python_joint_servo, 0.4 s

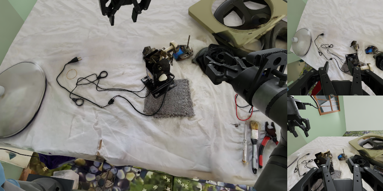R joints -32 -87 -151 31 67 25, 442 -119 242, 78 48 -40, 43 -88 -21, 59. L joints -106 -102 -80 -95 103 -45, 512 156 301, -3 24 -97, 47 -85 -23, 63. Camera 72 4 742, 42 12 -90, 14 -99 -7
right.servo_j([-0.559, -1.521, -2.630, 0.533, 1.175, 0.436])
right.gripper.move(0.059)
left.servo_j([-1.847, -1.786, -1.396, -1.651, 1.798, -0.790])
left.gripper.move(0.063)

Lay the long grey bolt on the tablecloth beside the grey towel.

right.servo_j([-0.418, -2.198, -2.506, 1.350, 1.135, 0.293])
right.gripper.move(0.045)
left.servo_j([-1.919, -2.087, -1.142, -1.832, 1.722, -1.050])
left.gripper.move(0.052)
